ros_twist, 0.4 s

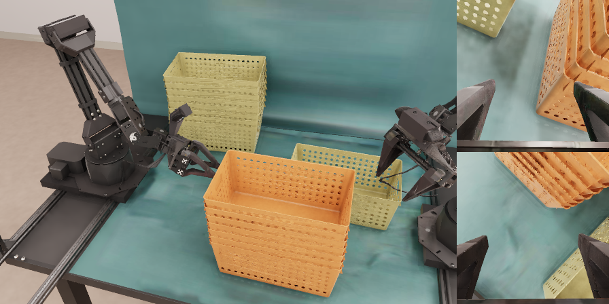R -86 -272 235, -32 48 -82, 71 69 14, 70. L -34 135 145, 3 -94 -35, -92 -16 37, 61. Camera -789 -166 807, 75 26 -60, 30 -95 -4

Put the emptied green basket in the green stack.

right_twist: {linear: {x: -0.092, y: 0.016, z: 0.077}, angular: {x: -0.19, y: -0.31, z: 0.30}}
right_gripper: {position: 0.069}
left_twist: {linear: {x: 0.085, y: -0.040, z: 0.001}, angular: {x: 0.32, y: 0.31, z: 0.19}}
left_gripper: {position: 0.056}
